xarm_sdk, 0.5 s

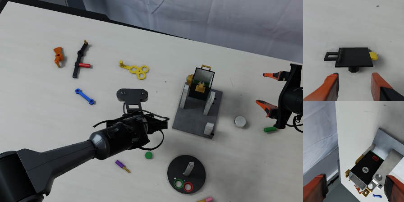R 492 -241 202, 51 58 -64, -76 -5 -65, 70. L 358 80 93, 44 9 -89, 22 -97 1, 38. Camera 68 -32 895, 41 10 -91, 25 -97 0
right.set_servo_cartesian([491.8, -241.1, 201.9, -134.5, 24.5, -63.7])
right.set_gripper_position(592)
left.set_servo_cartesian([358.4, 80.2, 93.3, 179.1, -26.5, 13.3])
left.set_gripper_position(322)

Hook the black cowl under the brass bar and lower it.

right.set_servo_cartesian([491.8, -241.1, 202.1, -134.6, 24.5, -63.7])
right.set_gripper_position(585)
left.set_servo_cartesian([358.4, 80.2, 92.5, 179.1, -26.6, 13.3])
left.set_gripper_position(667)
